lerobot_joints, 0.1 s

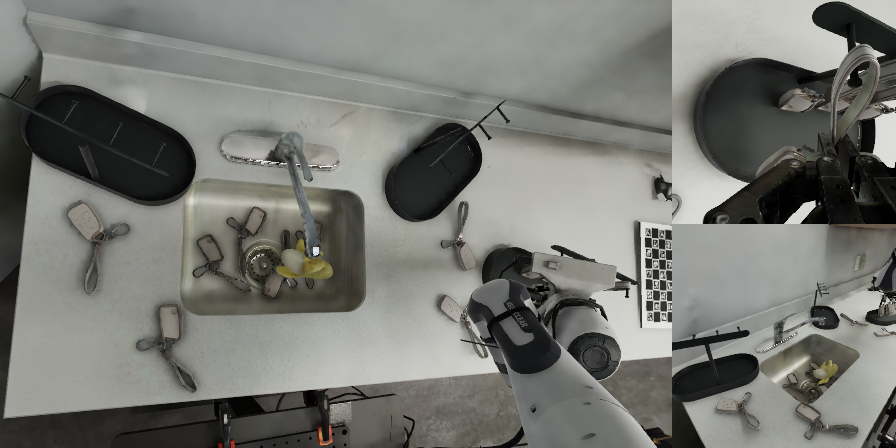R joints -14 26 -35 -126 22 188 126, 424 -561 311, 26 -62 -74, -25 -78 57, 9. Camera 441 204 1018, 15 -36 -92, -4 -93 36
{"j1.pos": -13.7, "j2.pos": 26.3, "j3.pos": -34.5, "j4.pos": -126.5, "j5.pos": 22.1, "j6.pos": 187.9, "j7.pos": 125.8, "grip.pos": 10}

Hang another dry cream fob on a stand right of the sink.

{"j1.pos": -14.5, "j2.pos": 26.1, "j3.pos": -34.0, "j4.pos": -126.1, "j5.pos": 22.1, "j6.pos": 187.1, "j7.pos": 125.8, "grip.pos": 0}
